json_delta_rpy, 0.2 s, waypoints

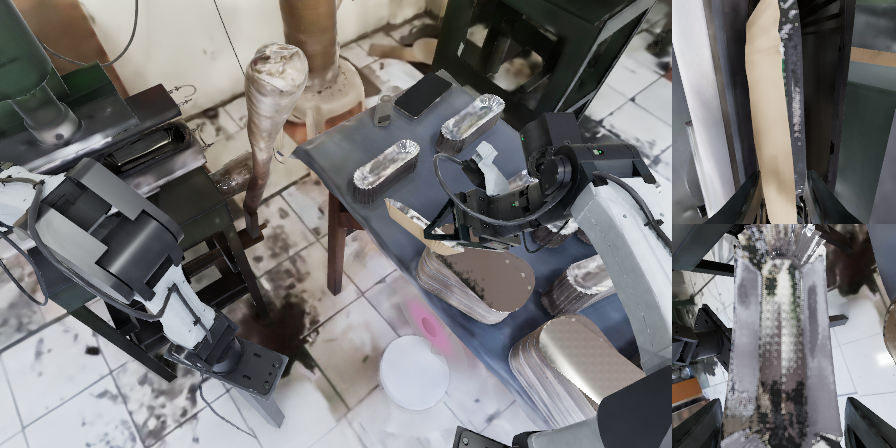R 246 -34 231, -11 65 -75, 44 -64 -62, 63. L 96 663 148, 37 55 -75, 42 62 66, 22. Camera -120 1 790, 49 19 -85, 36 -93 0

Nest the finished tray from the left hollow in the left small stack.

{"right": {"position": {"x": -4.1, "y": 2.1, "z": 11.4}, "rotation": {"roll": 2.5, "pitch": -0.4, "yaw": 0.6}, "grip": 0.51}}
